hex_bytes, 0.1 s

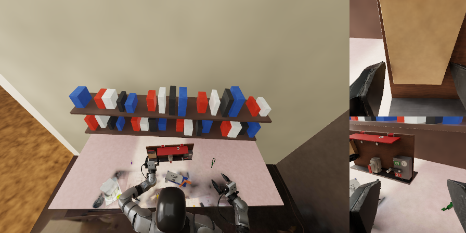R 289 837 294, -50 5 86, 86 0 51, 71. L -142 938 476, -11 1 99, 99 0 11, 68. Camera 1021, 2 72 70, 100 -3 0

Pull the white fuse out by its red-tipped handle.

8008008008008008001947F77FF7F58007FC80A213
